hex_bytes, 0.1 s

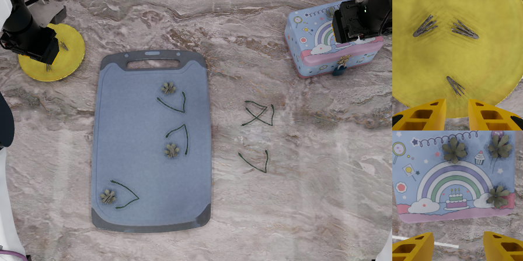R 287 721 479, -1 96 27, 98 -4 19, 44. L -343 822 491, 1 100 3, 93 0 -36, 19. Camera 871, -2 93 36, 100 2 0

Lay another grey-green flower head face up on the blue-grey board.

8148548347EE80D82F867800800800800800800CBC
